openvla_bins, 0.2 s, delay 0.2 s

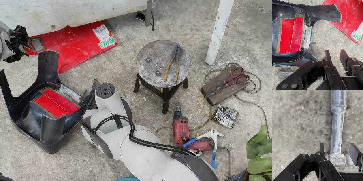R -114 147 1199, -2 43 90, -72 -63 29, 47. L -406 -148 946, 12 14 98, 36 -93 9, 24. Camera 1226, 0 -42 -91

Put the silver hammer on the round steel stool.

128 128 128 128 129 128 139 128 128 128 128 128 128 70
